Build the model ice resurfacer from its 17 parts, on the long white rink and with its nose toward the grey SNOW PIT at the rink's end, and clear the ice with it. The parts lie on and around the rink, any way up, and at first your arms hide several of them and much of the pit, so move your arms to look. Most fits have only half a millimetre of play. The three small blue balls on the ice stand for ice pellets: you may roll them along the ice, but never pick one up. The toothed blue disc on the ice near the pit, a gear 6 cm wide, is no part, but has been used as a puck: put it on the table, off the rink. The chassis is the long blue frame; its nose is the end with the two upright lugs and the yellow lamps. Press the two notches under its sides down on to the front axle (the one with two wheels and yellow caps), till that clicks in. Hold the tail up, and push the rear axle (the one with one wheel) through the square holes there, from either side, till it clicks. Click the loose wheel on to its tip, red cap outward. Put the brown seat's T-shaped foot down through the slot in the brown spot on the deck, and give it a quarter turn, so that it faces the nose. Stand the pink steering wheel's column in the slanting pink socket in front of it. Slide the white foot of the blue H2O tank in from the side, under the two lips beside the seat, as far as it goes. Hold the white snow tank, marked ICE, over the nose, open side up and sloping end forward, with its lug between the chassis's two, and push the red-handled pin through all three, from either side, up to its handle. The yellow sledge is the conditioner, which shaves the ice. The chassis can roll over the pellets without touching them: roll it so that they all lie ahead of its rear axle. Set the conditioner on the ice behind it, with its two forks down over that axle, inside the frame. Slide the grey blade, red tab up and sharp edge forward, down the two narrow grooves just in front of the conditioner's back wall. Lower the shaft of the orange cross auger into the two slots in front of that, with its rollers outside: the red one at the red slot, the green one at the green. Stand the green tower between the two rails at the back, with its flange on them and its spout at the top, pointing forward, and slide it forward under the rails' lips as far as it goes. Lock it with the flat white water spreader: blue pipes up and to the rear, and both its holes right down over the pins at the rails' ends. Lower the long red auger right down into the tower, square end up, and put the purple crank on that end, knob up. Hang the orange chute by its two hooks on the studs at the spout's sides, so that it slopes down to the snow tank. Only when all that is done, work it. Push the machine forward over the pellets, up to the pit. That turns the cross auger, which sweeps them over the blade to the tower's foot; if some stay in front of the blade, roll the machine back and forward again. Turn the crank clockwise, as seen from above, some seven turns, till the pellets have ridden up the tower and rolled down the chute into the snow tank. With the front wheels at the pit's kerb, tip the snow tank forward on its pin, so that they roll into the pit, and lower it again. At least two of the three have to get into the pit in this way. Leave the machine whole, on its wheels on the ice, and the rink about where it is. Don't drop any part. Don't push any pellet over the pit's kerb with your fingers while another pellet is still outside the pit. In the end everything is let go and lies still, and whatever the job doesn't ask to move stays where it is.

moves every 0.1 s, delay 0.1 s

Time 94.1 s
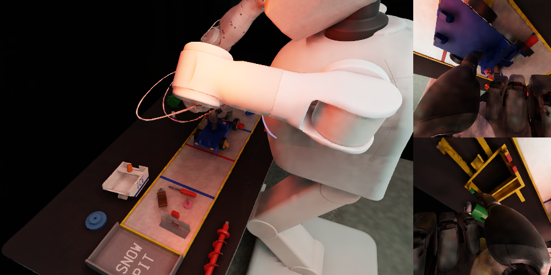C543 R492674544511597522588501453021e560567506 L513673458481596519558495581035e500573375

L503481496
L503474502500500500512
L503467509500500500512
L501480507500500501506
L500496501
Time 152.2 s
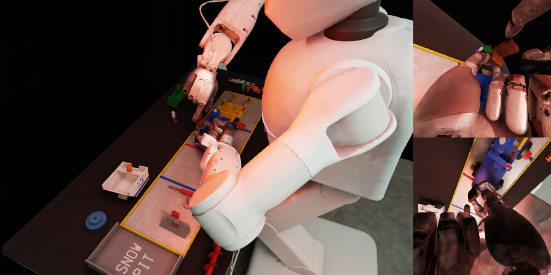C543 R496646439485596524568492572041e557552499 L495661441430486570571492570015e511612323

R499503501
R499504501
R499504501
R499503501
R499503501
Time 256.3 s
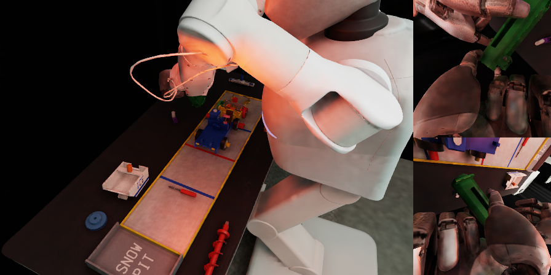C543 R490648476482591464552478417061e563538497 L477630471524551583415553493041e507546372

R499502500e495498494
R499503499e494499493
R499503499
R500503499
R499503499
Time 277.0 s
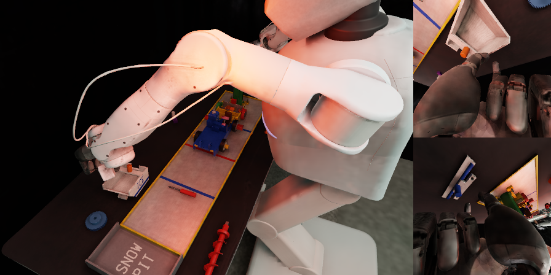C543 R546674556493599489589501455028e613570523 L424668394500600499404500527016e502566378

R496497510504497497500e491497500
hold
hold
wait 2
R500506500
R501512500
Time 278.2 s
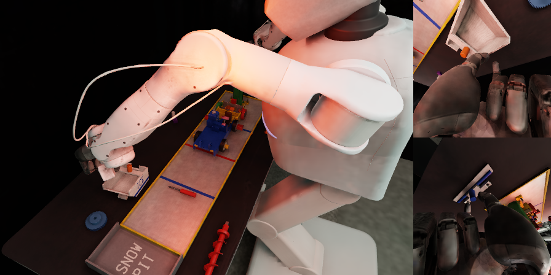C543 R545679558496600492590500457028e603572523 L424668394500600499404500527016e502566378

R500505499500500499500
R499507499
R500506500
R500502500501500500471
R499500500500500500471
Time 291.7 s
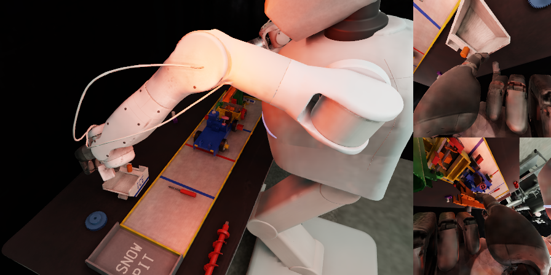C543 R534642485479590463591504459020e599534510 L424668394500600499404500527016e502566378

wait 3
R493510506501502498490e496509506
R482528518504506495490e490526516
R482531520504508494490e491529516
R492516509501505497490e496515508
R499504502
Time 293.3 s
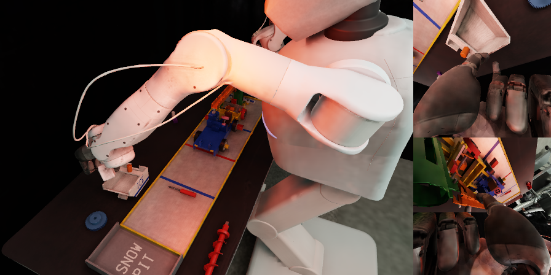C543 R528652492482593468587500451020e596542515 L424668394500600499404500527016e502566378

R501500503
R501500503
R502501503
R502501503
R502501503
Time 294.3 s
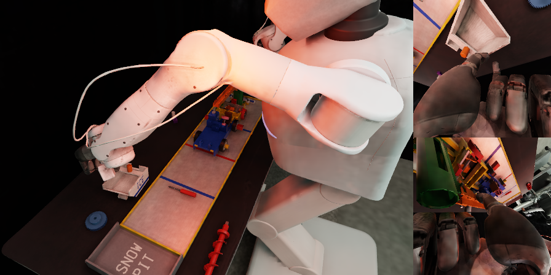C543 R529653495482593468587500451020e597542515 L424668394500600499404500527016e502566378

R501503501503500498490
R501503501504500498490
R500503501503500499490
R500502500503500499490
R500502500504500498490
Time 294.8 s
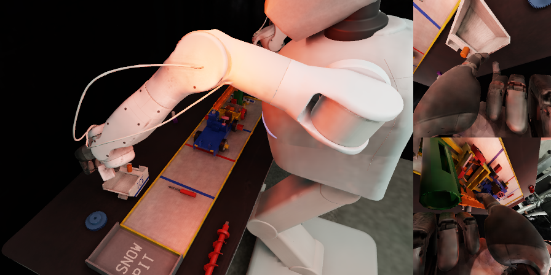C543 R530654495484595473587501451020e595541514 L424668394500600499404500527016e502566378

R500503500504499498490
R501504500504499498490
R501504500505500498490
R500503500505500498490
R500503500503500498490
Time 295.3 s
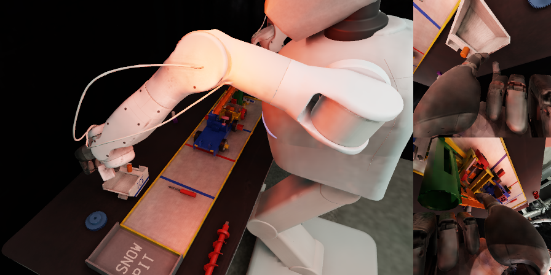C543 R530656495488598482588502452020e590540512 L424668394500600499404500527016e502566378

R500504500
R500503500
R500503500501500499490
R500503500
R501502500e503503503
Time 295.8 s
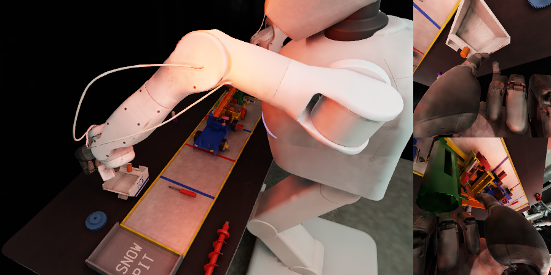C543 R529657495490598483588501452020e588540512 L424668394500600499404500527016e502566378

R501502501501500500490e505503503
R500500500
hold
hold
hold
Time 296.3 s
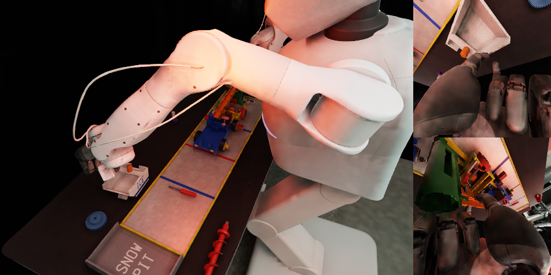C543 R529658495490598484588501452020e589540512 L424668394500600499404500527016e502566378

R500500500500500500517
R500500500500500500517
R500500500500500500513
hold
hold
hold
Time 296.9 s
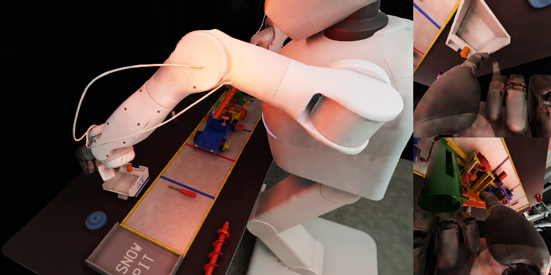C543 R529658495490598484588501452032e590539512 L424668394500600499404500527016e502566378

hold
R501488502
R502476504
R501484503
R500496501
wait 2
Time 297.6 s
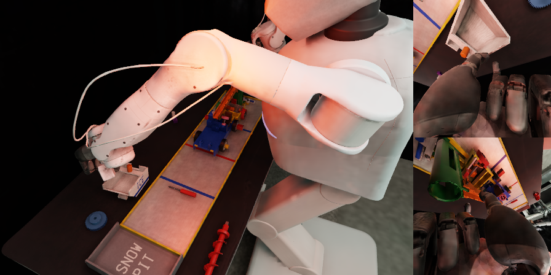C543 R530651496490598484588501452032e593536510 L424668394500600499404500527016e502566377

L500505500
L500511500
L500513499
L499511499e494506486
L499510499e494504484
L499509498
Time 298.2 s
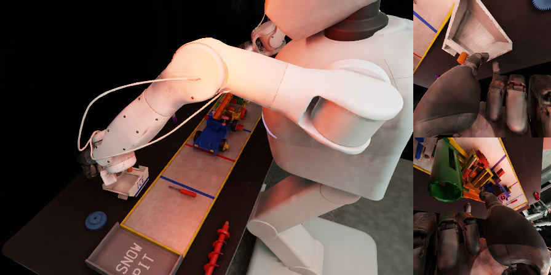C543 R530651496490598484588501452032e593536510 L424674394500600498404500528016e500570375

L500509500
L500505500
L500502499500499500482e498500493
L500500500500499500482e498499494
hold
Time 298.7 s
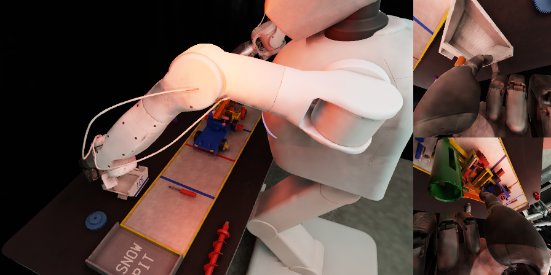C543 R530651496490598484588501452032e593536510 L424677393500600498404500527002e499571372

hold
hold
L500485500
L500470500
L499480501
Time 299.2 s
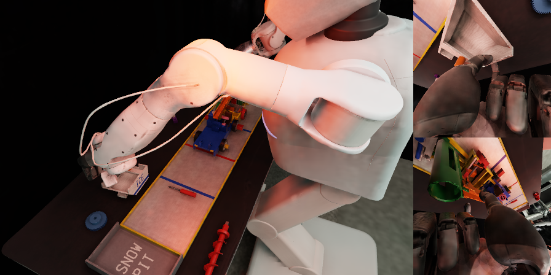C543 R530651496490598484588501452032e593536510 L424672393500600499404500527002e499569372

L499495500
hold
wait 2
L505501503500501500500e500498500
L516502512499503500500e502491502
L531502524499505500500e505483504
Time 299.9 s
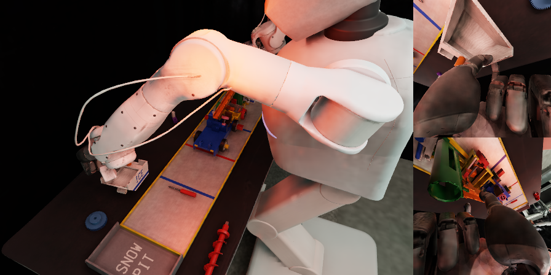C543 R530651496490598484588501452032e593536510 L427670395500600498404501529002e501562373

L545501536499508500500e508478506
L555497545499511501500e510475506
L559492547501513501500e511474505
L558489543502513502500e511477505
L548489534502511502500e510481504
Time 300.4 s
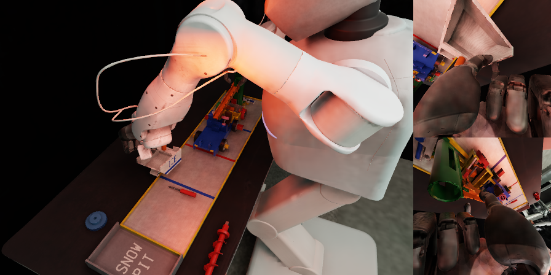C543 R530651496490598484588501452032e593536510 L456668418498600498412499548002e505552375

L531492521501508501500e506488502
L511496508500503501500e502495500
L502498502
hold
hold
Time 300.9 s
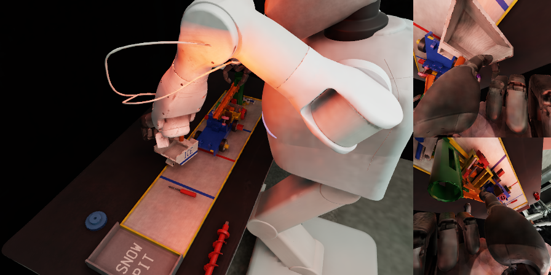C543 R530651496490598484588501452032e594534510 L464666423497600499416498553002e507548376

hold
R498485495
R496470490
R497480495
R499495499e496493494
Re494497496
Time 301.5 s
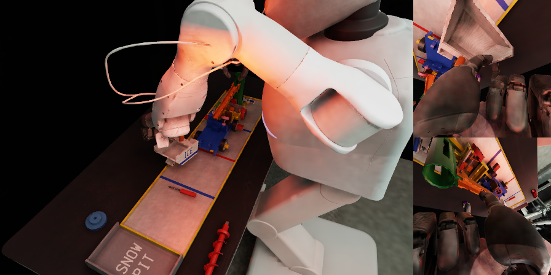C543 R529644494490598484588501452032e596530507 L464666423497600499416498553002e507547376

hold
hold
hold
R496499501502497501500e497500499
R486498501507490501500e486498495
R472498499513480501500e471497490
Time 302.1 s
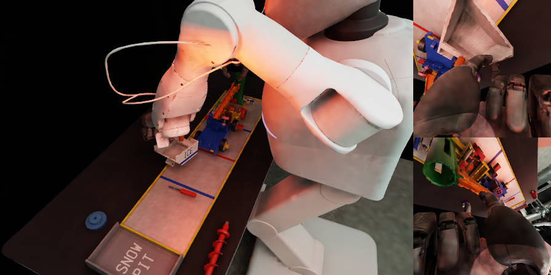C543 R527644494490599486590503456032e592529505 L464666423497600499416498553002e507547376

R459499491517471502500e459498484
R449502477519464502500e450502480
R443507458519459503500e444509475
R442512437517457504500e442516471
R447516418514457505500e444522468
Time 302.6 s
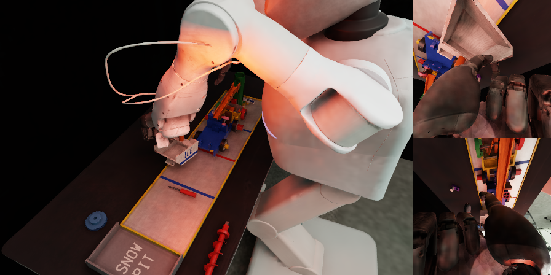C543 R498645476482597513595514529032e567533494 L464666423497600499416498553002e507547376

R458518405509459506500e450527467
R469517402505463507500e457529468
R480514410502470507500e467527471
R490510427500478505500e477522477
R497506456500487503500e487514486
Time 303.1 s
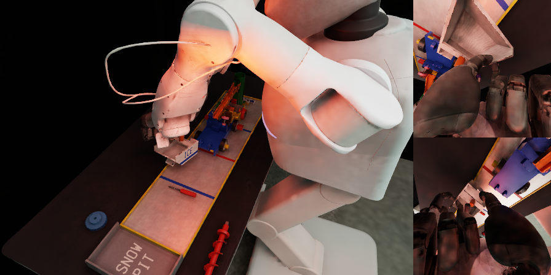C543 R483652432464593506560518578032e547544480 L464666423497600499416498553002e507547376

R500502484500496501500e496505495
R500500497
hold
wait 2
R499504499
R498507499
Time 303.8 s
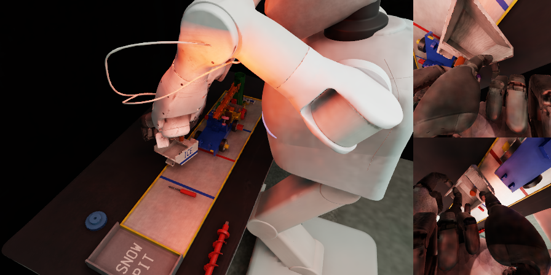C543 R483654425462592504554519582032e544548477 L464666423497600499416498553002e507547376

R498507500499500499500e499514511
R498506500e501515515
R498506501
R498505500
R499505500500501500500
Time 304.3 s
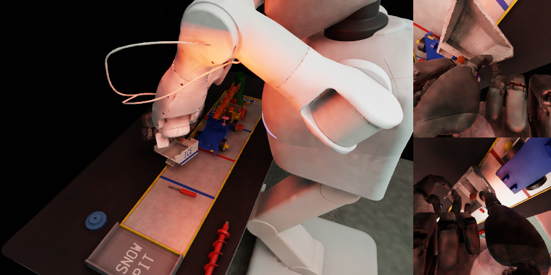C543 R481657425462593503554520582032e543553481 L464666423497600499416498553002e507547376

R499504499e501511510
R499504500e502512512
R499503501
R500502500499500499500
R499503500
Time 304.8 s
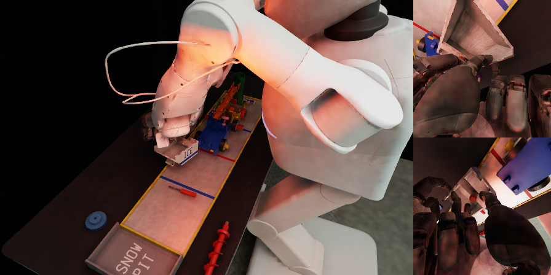C543 R481659425463593503555520581032e544557483 L464666423497600499416498553002e507547376

R499504500
R500504500e501509507
R499503500e502510508
R499503501
R499504500499501500500
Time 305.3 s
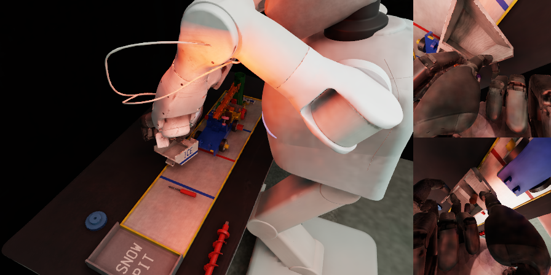C543 R481660425463593502555520581032e544560485 L464666423497600499416498553002e507547376

R499504500
R499503500
R499501500500500499466
R500501499500500499466
R500501499500500500488e501504503
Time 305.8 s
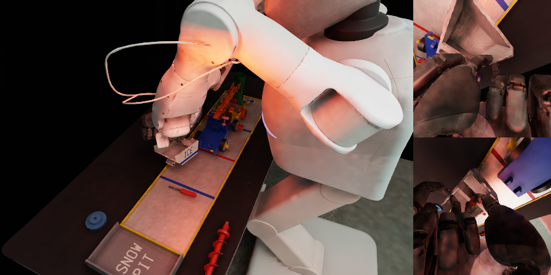C543 R480662425464593502556520580014e543561485 L464666423497600499415498553002e507547376

R501500500500500500488e501503504
R501500500500500500488
hold
hold
hold
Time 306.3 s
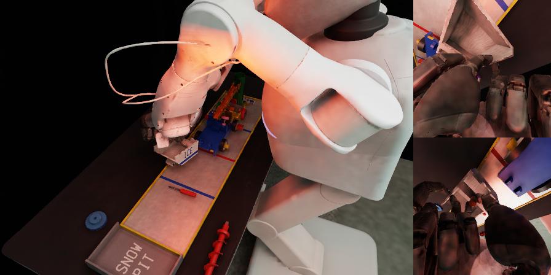C543 R480662425463593502556520580014e544562486 L464666423497600499415498553002e507547376

hold
L500500500500500500519
L500500500500500500519
L500500500500500500512
hold
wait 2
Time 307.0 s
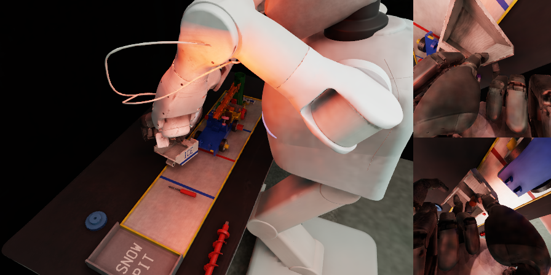C543 R480662424463593502556520580014e544562486 L464666423497600499416498553016e507547375

hold
L497488500
L495476500
L497484500501500500510e500491486
L499496500501500500510e496499489
L500500499500500500505
hold
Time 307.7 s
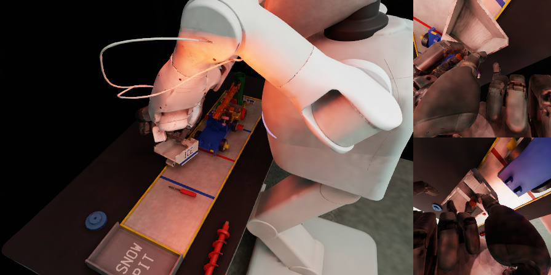C543 R480662424463593502556520580014e544562486 L463659423496600499416497554025e508543371

hold
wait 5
L498498496500501501500e500499498
L494493485500505503500e501494491
L492486472500511506500e502488482
L494481462500515507500e504483475
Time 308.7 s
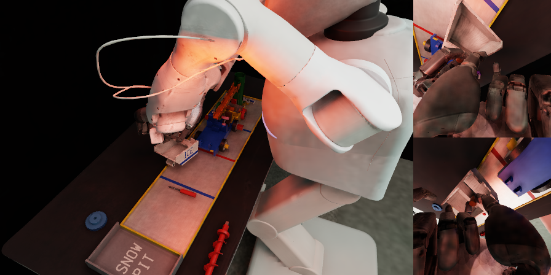C543 R480662424463593502556520580014e544562486 L461656416491600499421494561025e509541367

L501479456501517506500e506481470
L509480454501518504500e508481468
L517484457501518502500e509484469
L522487463501516501500e510486472
L521490473501513500500e508490478
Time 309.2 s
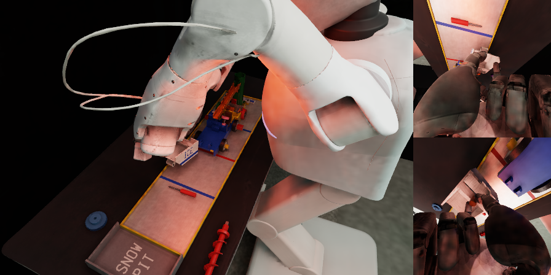C543 R480662424463593502556520580014e544562486 L468647393485599504447488584025e512532353

L514494484501508500500e505495487
L505498494e502499495
hold
hold
hold
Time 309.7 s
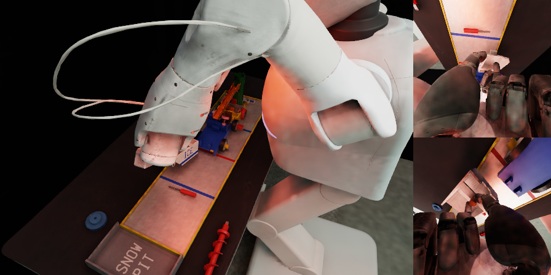C543 R480662424463593502556520580014e544562486 L471646389486599506452488587025e514531348

hold
L501502501500502499500e498502499
L506507503500506499500e495506498
L512514505499511499500e491510497
L516519506498516498500e488515496
L520523505497520497500e486519495
L522527502497522498500e485522494
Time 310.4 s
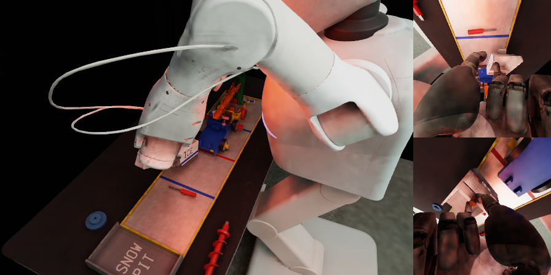C543 R480662424463593502556520580014e544562486 L478654392490599506475492597025e509537346

L521528499498523498500e485525493
L520529497498524499500e485527492
L519529494498523500500e487527492
L516528491497521500500e489526492
L512526490497519501500e491525492
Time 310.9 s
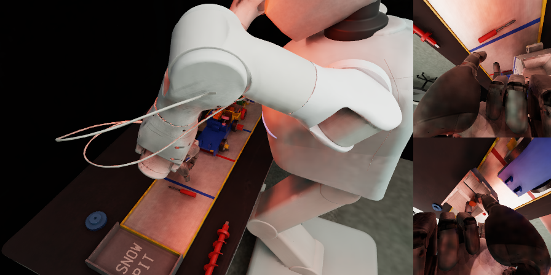C543 R480662424463593502556520580014e544562486 L489669389494600505520496598025e502550342

L508524489498517502500e493523492
L506520490499514501500e495519494
L504514492499510501500e496514495
L502508495499505501500e498508497
L501503498e499503499
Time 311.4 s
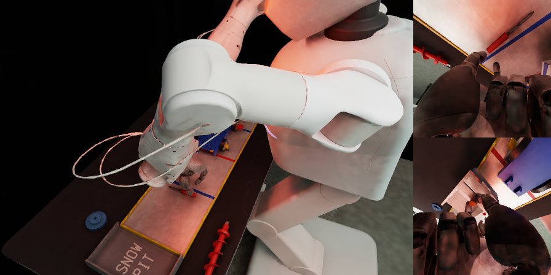C543 R480662424463593502556520580014e544562486 L492678385492600504541500591025e499559339

L500501499
hold
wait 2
R513484506
R526467512
R527460516
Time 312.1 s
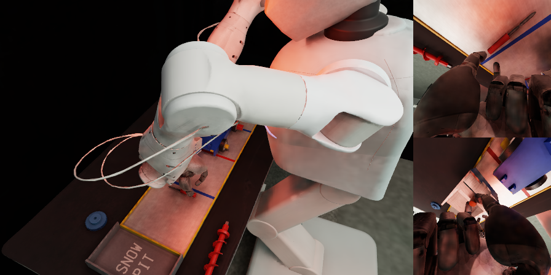C543 R486655427464593502556520580014e549556490 L492679384492600504541500591025e499559339

R527461516
R528461515
R528461514
R514478508
R502494503
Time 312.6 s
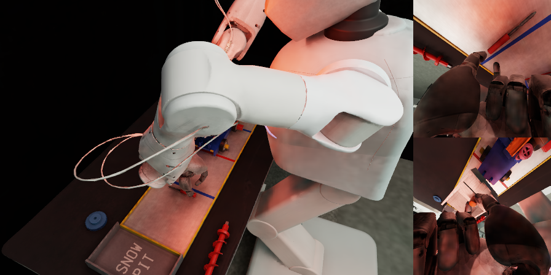C543 R499637433463593502556521580014e562541498 L492679384492600504541500591025e499559339

hold
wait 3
R506512505506498501490e495496493
R519535519517493505490e487489479
R529544530523488507490e482484468
R524530526517490506490e486487473
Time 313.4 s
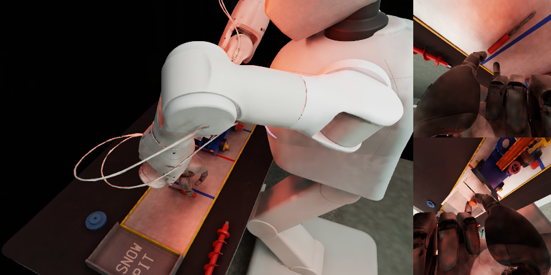C543 R507649441457588517547506588014e561538494 L492679384492600504541500591025e499559339

R510511512507496502490e494494488
R502502502
hold
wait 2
L500506500
L499512501
